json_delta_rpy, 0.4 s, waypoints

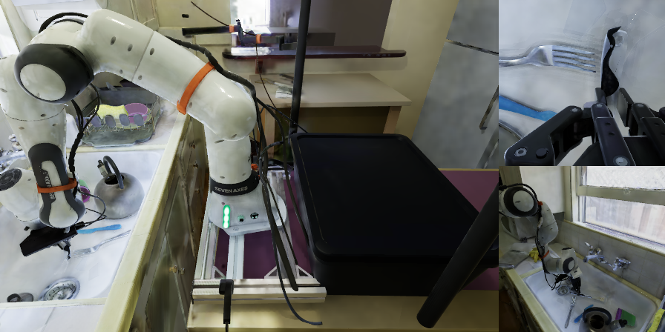R 568 -45 -126, 6 -26 -96, 85 52 -9, 18. Camera -44 633 616, -1 -84 -54, -100 1 0

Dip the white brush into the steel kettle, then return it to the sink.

{"arm": {"position": {"x": 12.9, "y": -4.4, "z": -24.6}, "rotation": {"roll": 2.6, "pitch": -3.9, "yaw": -0.9}, "grip": 0.00}}
